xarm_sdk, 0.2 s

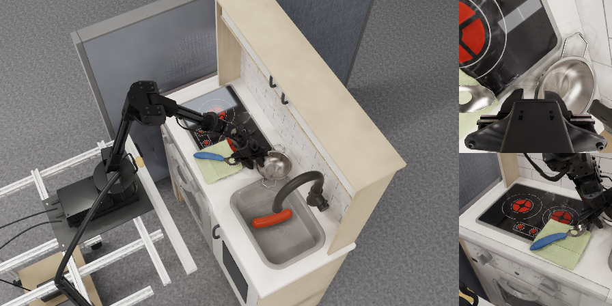R 359 -93 96, 35 -33 -88, 77 -44 47, 27. Camera -11 -675 1336, 22 45 -87, 90 -44 0
arm.set_servo_cartesian([359.0, -93.2, 95.9, 152.0, 5.5, 57.2])
arm.set_gripper_position(414)

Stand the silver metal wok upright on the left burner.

arm.set_servo_cartesian([359.9, -95.2, 92.7, 152.0, 5.4, 56.2])
arm.set_gripper_position(0)
